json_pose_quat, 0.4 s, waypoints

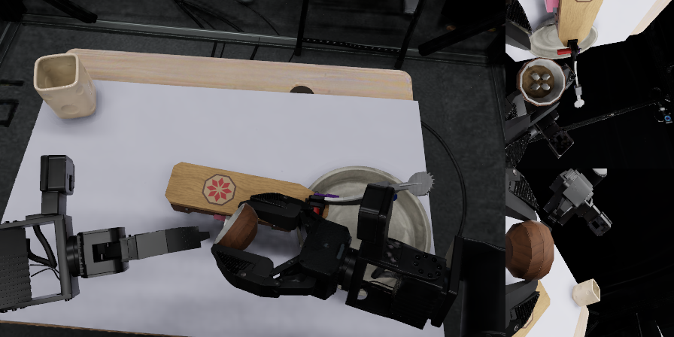R 308 69 226, 30 94 -17, 86 -34 -38, 72. L 293 85 233, 28 -95 -15, -24 -22 95, 82. Camera 155 21 759, 41 3 -91, 7 -100 0
{"right": {"position": [0.308, 0.069, 0.226], "rotation": [0.476, -0.692, -0.323, -0.436], "gripper": 0.072}, "left": {"position": [0.293, 0.085, 0.233], "rotation": [0.624, 0.759, -0.005, 0.186], "gripper": 0.082}}

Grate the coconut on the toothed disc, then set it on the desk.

{"right": {"position": [0.308, 0.069, 0.225], "gripper": 0.030}, "left": {"position": [0.294, 0.096, 0.234], "rotation": [0.622, 0.759, -0.005, 0.191]}}
